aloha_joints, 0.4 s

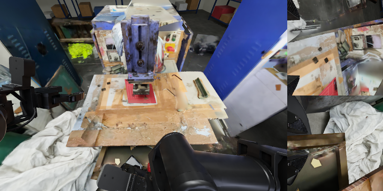R joints -32 -23 79 -126 -63 70 -36, 163 123 -56, 13 51 -85, 97 -24 1, 43. L joints 2 23 20 -136 6 78 -33, 478 350 116, 78 -18 -60, -23 -97 -2, 105. Camera 151 30 482, 63 0 -78, 0 -100 0
[0.028, 0.405, 0.344, -2.375, 0.103, 1.354, -0.568, 1.00, -0.557, -0.396, 1.378, -2.194, -1.099, 1.226, -0.625, 0.41]

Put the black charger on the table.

[0.028, 0.405, 0.344, -2.375, 0.103, 1.354, -0.568, 1.00, -0.441, -0.497, 1.278, -2.257, -1.096, 1.107, -0.735, 0.50]
